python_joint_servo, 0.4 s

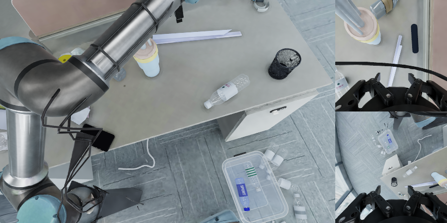R joints 45 -128 109 -94 -70 -41, 371 -358 434, 50 -1 -87, -1 100 -2, 88. L joints 68 -43 43 -95 -89 39, 818 130 194, 8 -1 -100, 87 49 7, 88. Camera 215 -89 788, 30 21 -93, 28 -95 -13
right.servo_j([0.792, -2.226, 1.908, -1.648, -1.230, -0.718])
right.gripper.move(0.088)
left.servo_j([1.192, -0.743, 0.756, -1.659, -1.545, 0.687])
left.gripper.move(0.088)

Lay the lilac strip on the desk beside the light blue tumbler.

left.servo_j([1.176, -0.462, 0.526, -1.638, -1.568, 0.869])
